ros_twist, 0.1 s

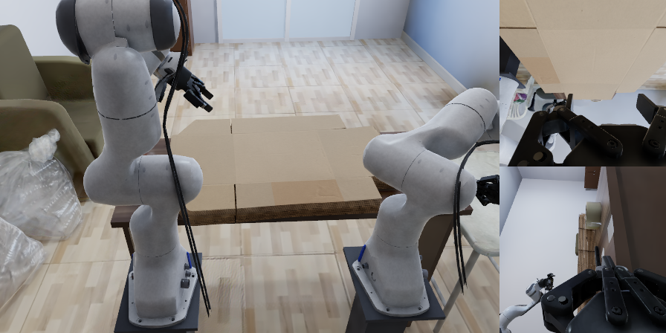R 346 -711 23, 72 70 -2, 1 -4 -100, 1. L 493 176 273, 0 -70 -71, 100 1 0, 88. Camera -691 105 895, 80 -4 -60, -5 -100 0

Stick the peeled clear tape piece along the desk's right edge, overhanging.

right_twist: {linear: {x: 0.000, y: 0.000, z: 0.000}, angular: {x: 0.00, y: 0.00, z: 0.00}}
right_gripper: {position: 0.000}
left_twist: {linear: {x: 0.000, y: 0.000, z: 0.000}, angular: {x: 0.00, y: 0.00, z: 0.00}}
left_gripper: {position: 0.087}
